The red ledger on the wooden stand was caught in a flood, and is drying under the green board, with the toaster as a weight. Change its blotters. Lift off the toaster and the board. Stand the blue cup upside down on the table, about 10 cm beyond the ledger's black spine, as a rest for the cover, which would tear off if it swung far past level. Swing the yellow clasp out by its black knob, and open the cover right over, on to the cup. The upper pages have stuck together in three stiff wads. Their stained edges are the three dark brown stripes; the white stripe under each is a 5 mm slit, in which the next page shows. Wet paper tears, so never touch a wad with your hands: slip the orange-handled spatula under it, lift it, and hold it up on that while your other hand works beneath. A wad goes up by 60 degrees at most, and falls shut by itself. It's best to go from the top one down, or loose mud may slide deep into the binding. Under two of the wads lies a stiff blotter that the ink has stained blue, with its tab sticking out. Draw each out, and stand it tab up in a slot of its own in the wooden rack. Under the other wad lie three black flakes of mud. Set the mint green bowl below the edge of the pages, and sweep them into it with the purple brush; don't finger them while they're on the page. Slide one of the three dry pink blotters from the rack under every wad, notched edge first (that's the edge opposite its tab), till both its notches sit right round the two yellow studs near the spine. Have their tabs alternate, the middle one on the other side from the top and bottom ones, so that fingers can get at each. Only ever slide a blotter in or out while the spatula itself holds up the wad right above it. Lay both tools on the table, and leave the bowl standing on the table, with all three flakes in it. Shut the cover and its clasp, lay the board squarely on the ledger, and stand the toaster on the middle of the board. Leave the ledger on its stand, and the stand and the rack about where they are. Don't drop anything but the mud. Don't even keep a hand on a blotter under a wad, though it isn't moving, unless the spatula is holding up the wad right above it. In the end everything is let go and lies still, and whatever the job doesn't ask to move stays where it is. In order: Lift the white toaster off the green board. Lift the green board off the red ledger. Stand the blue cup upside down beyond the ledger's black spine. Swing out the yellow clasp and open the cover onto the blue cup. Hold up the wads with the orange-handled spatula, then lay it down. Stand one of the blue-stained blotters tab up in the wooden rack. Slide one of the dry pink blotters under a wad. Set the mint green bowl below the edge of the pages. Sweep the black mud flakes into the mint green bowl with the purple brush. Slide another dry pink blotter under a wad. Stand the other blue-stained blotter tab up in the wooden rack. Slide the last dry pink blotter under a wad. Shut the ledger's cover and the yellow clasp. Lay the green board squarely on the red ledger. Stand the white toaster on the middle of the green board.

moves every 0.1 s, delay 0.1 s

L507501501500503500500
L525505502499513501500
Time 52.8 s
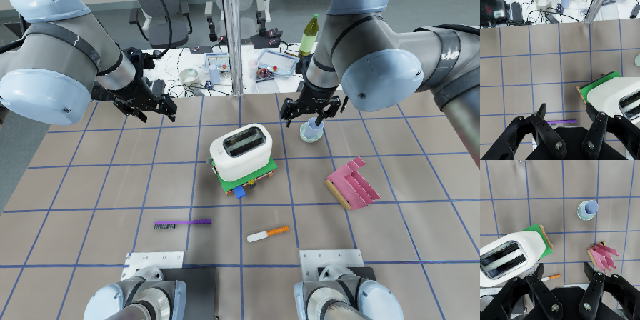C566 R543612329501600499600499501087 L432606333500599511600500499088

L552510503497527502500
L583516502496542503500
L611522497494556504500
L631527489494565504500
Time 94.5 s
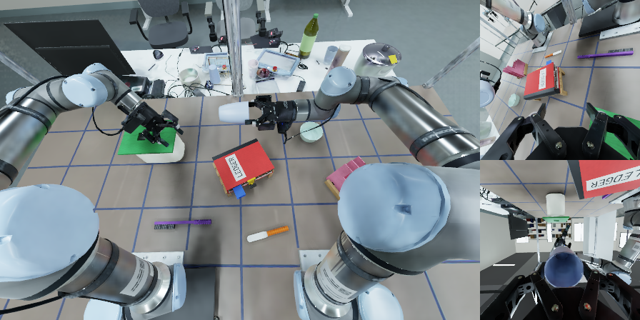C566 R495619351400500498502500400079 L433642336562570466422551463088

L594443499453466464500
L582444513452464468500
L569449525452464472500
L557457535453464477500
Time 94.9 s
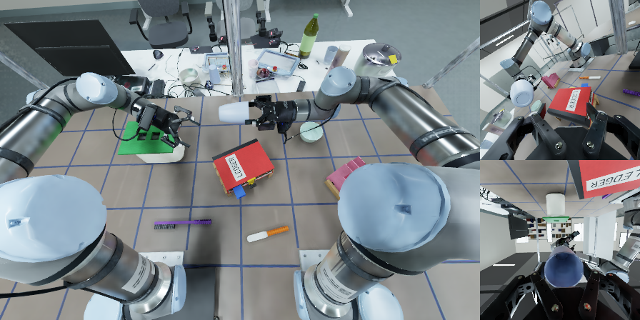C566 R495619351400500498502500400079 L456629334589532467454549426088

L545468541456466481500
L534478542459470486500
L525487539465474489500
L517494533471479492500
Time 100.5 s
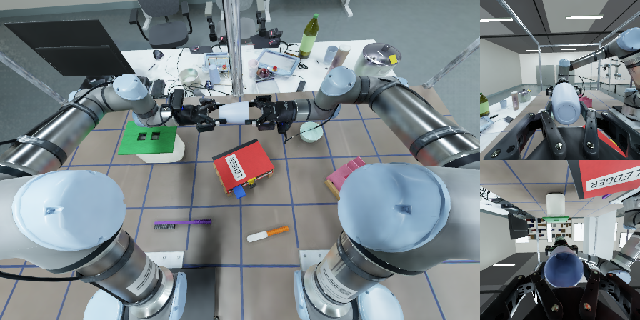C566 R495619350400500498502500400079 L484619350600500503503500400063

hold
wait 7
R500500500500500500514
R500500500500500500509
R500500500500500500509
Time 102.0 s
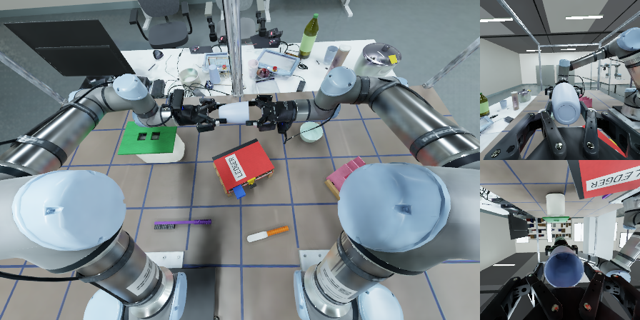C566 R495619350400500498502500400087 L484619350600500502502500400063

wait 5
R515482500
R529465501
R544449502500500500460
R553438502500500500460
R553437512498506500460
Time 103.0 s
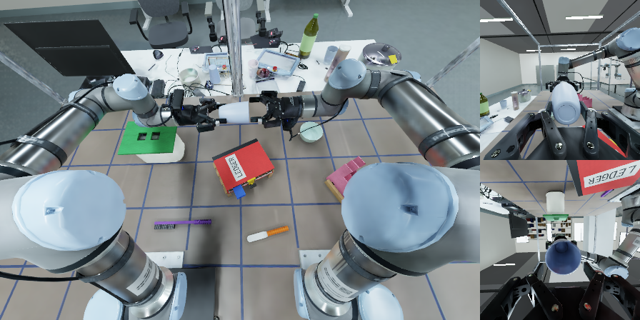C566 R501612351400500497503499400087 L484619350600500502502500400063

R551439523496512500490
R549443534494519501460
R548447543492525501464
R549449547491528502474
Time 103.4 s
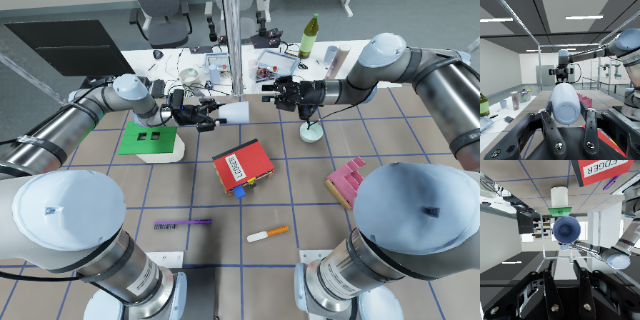C566 R513598355400500506494497400047 L484619350600500502502500400063

R551450549491530502475
R555450547491530503488
R558451545491531504500
R561450542491531504500
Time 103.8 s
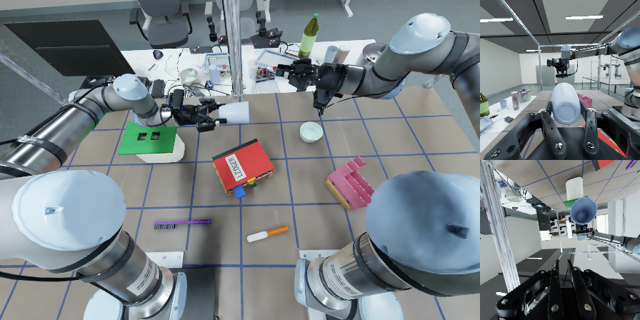C566 R527584368405499532468488406022 L484619350600500502502500400063

R564451539491531505500
R567450535491531506500
R570450532492530507500
R572450528493530508500
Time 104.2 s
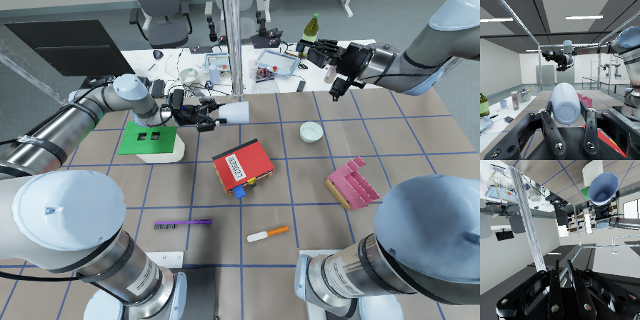C566 R542572377417499555446479419022 L484619350600500502502500400063

R574450524493530508500
R557462517495523507500
R540473511497516505500
R523485506498509503500
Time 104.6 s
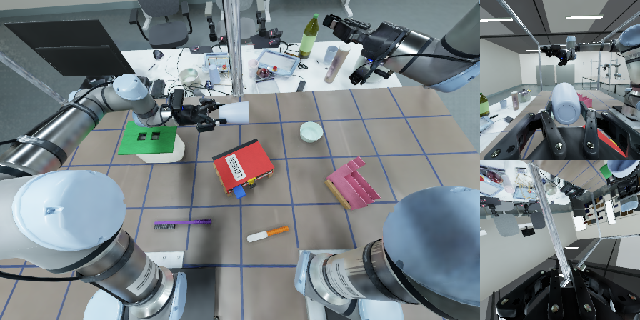C566 R557562383431498573431471434022 L484619350600500502502500400063

R512492503499505501500
R506496501
R503498501
R502499500
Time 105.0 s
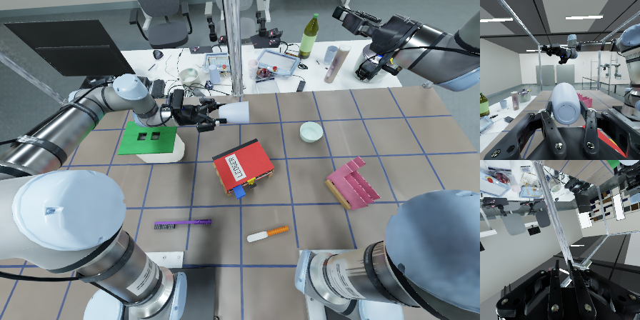C566 R560560383434498575429470437022 L484619350600500502502500400063

hold
hold
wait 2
L502487518500500502490
L504475535501501505490
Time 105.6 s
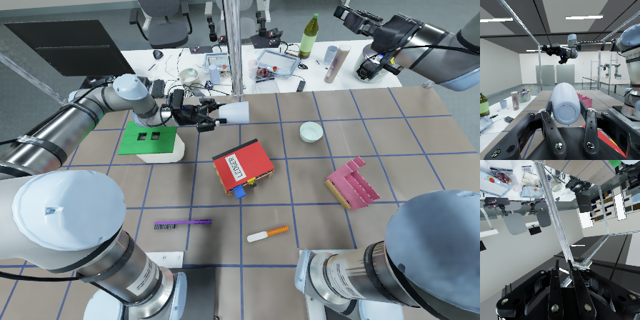C566 R561560383435498576428470437022 L484619351600500502502500400063

L506462552501501507490
L507453562502502509490
L508447567502502510490
L508444570502502510490
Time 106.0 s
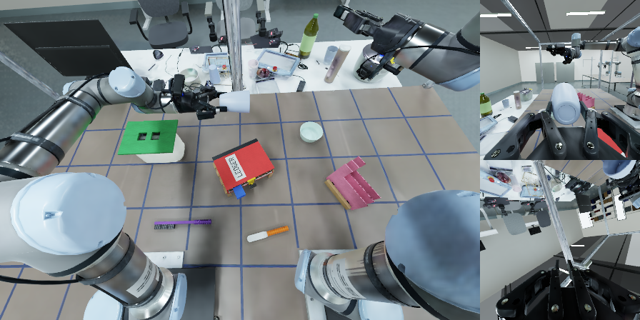C566 R561560383434498575428470437022 L485612361600505501501500400063

L508445571502502510490
L508446572502501510490
L507459555502501508490
L505472537501501506490
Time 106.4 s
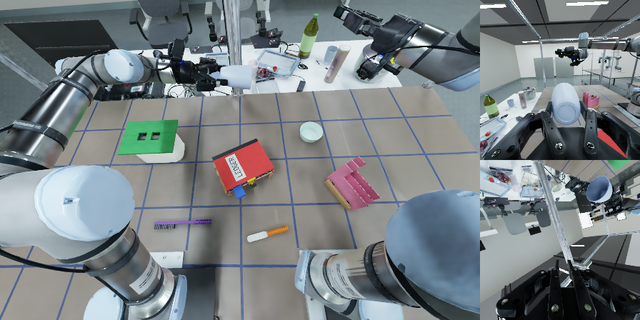C566 R561560383434498575428470437022 L486599378599514500500502400063

L503484521501500503490
L502492510
L501496505
L501498502
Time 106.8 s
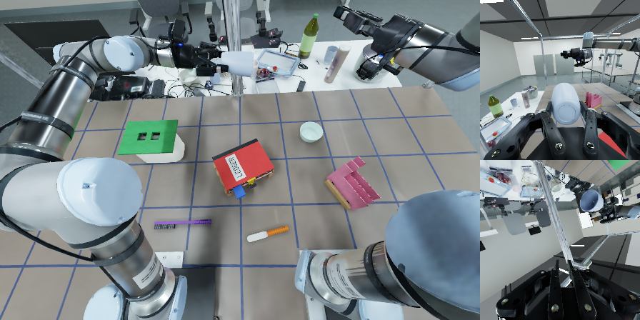C566 R561560383434498575428470437022 L487594385599517500499502400063

hold
hold
hold
L501504498500501501490
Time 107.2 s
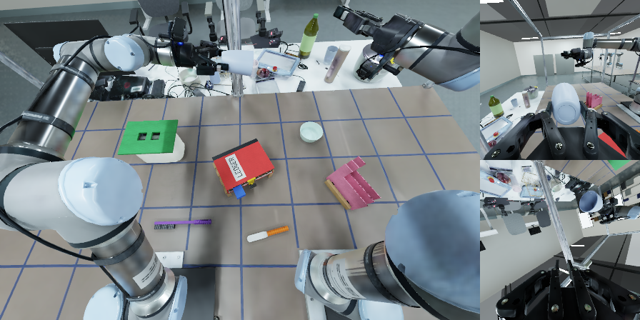C566 R561560383434498575428470437022 L487593386598517500499503400063

L504513493500503504490
L508527486499506508490
L512544478499509514490
L515562471499512519490
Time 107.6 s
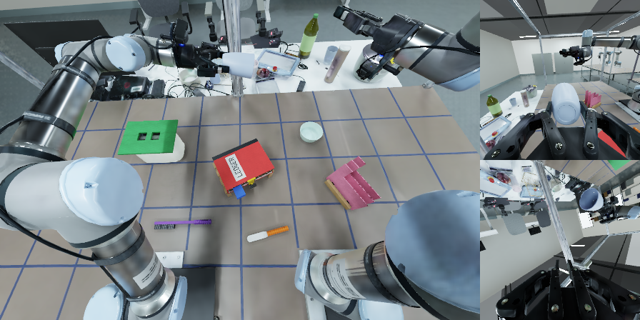C566 R561560383434498575428470437022 L488596384598520498497503400063

L515579465500514525490
L513594461501516530490
L509606459502517535490
L502614460503516539490
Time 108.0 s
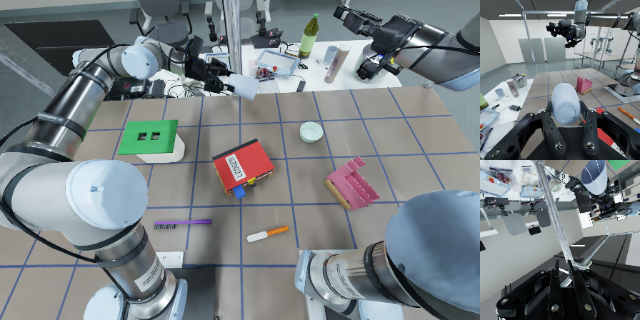C566 R561560383434498575428470437022 L492613376591538487485501401063

L495618463504515542490
L486618469506514545490
L479614476508512546490
L472606483511510546490
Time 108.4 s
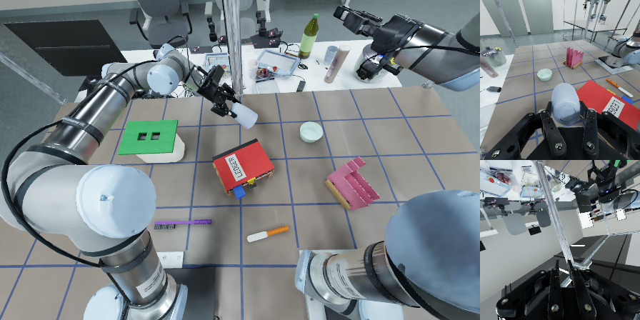C566 R561560383434498575428470437022 L492641367571567478472497404063

L468596490513507545490
L465585497514505544490
L464572502515503541490
L465559506515501537490
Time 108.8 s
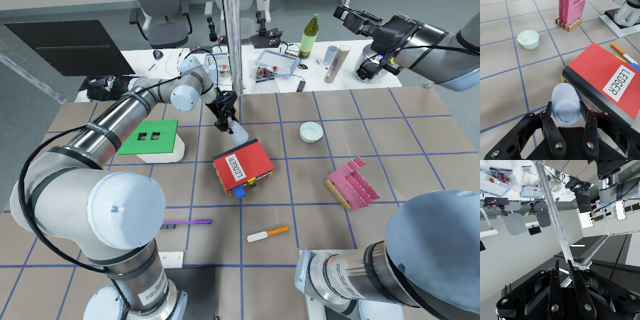C566 R561560383434498575428470437022 L485665364539590482467495406063

L467546508515500533490
L471535508514500528490
L476525507512499522490
L483517505509499516490
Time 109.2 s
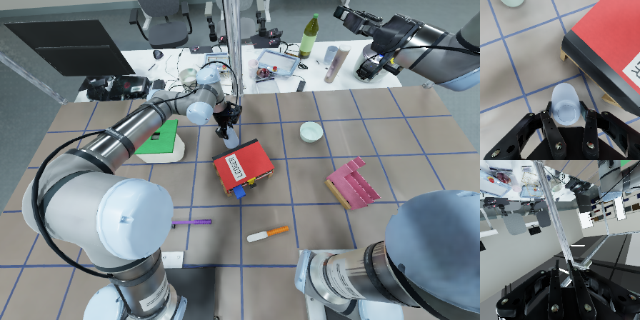C566 R561560383434498575428470437022 L477677366511599494467498405063

L489511503505499510490
L493506501503500506490
L496504500501500503490
L498503499
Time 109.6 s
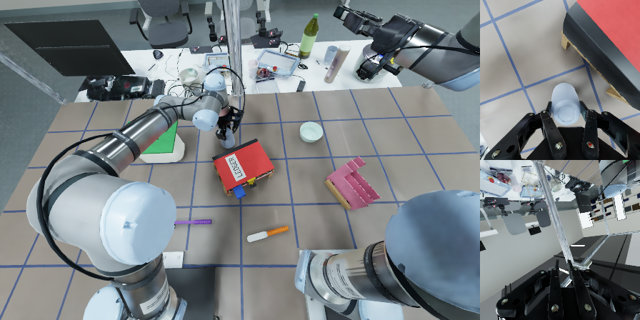C566 R561560383434498575428470437022 L474680368501600500468500405063

L499502499
L499502499
hold
hold
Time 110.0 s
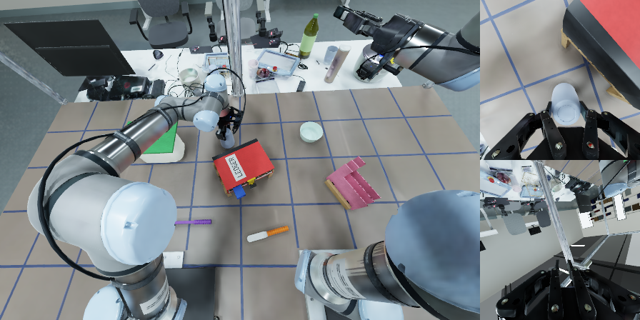C566 R561560383434498575428470437022 L474680368500600500468500405063

L500501499
L500502499
L500502500
L500503500
L500503501
L500503501
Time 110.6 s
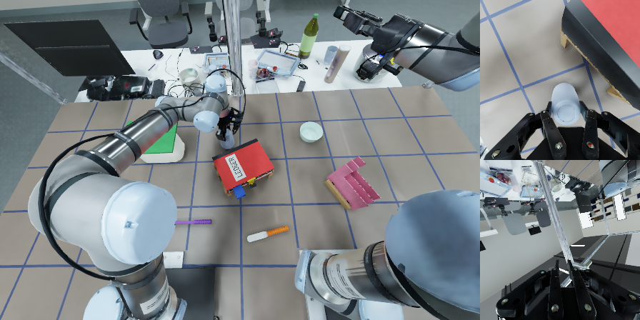C566 R561560383434498575428470437022 L474681367500600500468500405063

L500503501
L500503501
L500503501
L500503501
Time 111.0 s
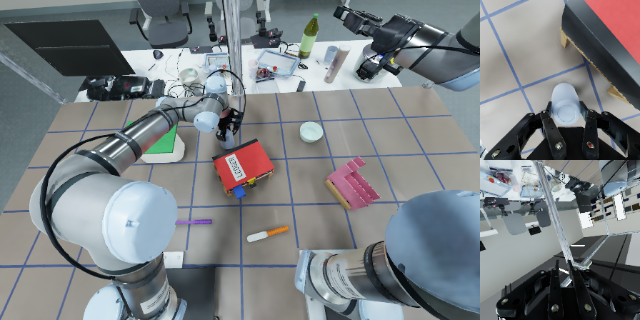C566 R561560383434498575428470437022 L474682367500600500468500405063

L500503501
L500503501
L500503501
L500504501
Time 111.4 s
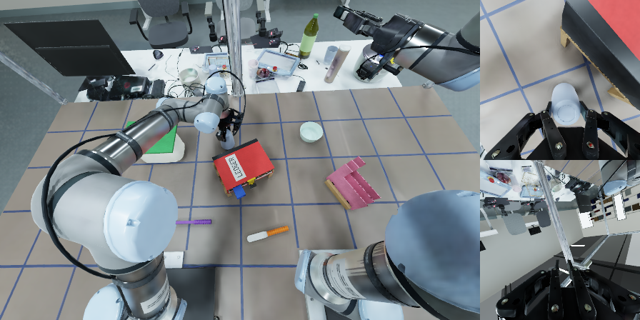C566 R561560383434498575428470437022 L474683367500600500468500405063

L500504501
L500504501
L500504501
L500500500
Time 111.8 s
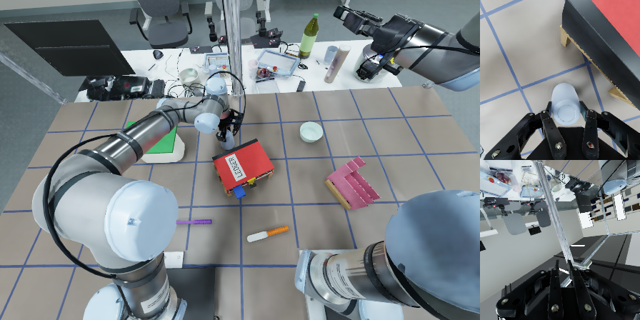C566 R561560383434498575428470437022 L474684367500600500468500405063

hold
L500499499
L500498499
L500497499
L500496499
L500495499
L500496499
L501496500
L501496500
L501496501
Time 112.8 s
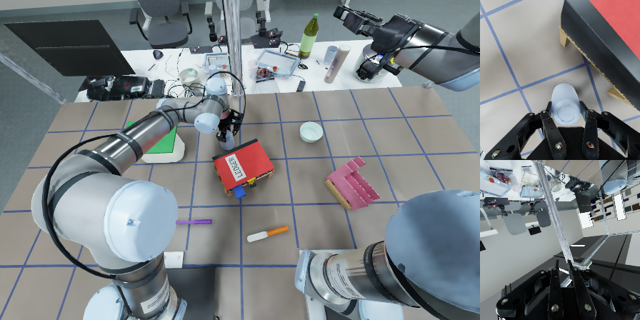C566 R561560383434498575428470437022 L474683367500600499468499405063

L501496501500500500525
L500497501500500500525
L500498501500500500525
L500499501500500500525
